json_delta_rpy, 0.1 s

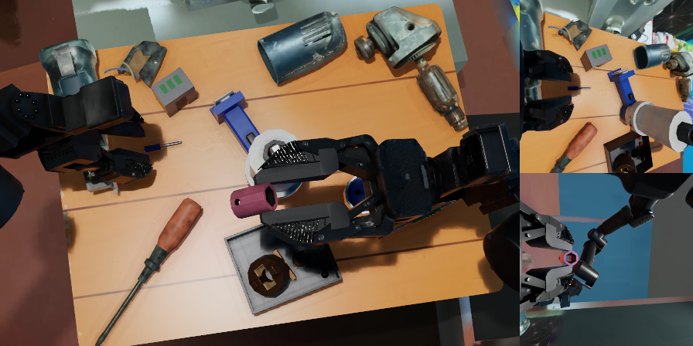R 310 26 289, -22 94 25, 97 23 0, 28. L 411 205 33, 14 -49 -86, -96 -28 0, 27. Camera 192 28 1016, 19 1 -98, 7 -100 0

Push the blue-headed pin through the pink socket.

{"right": {"position": {"x": 6.5, "y": -1.3, "z": -3.5}, "rotation": {"roll": -3.7, "pitch": -1.1, "yaw": 1.4}, "grip": 0.18}, "left": {"position": {"x": 0.1, "y": -1.9, "z": -4.4}, "grip": 0.32}}
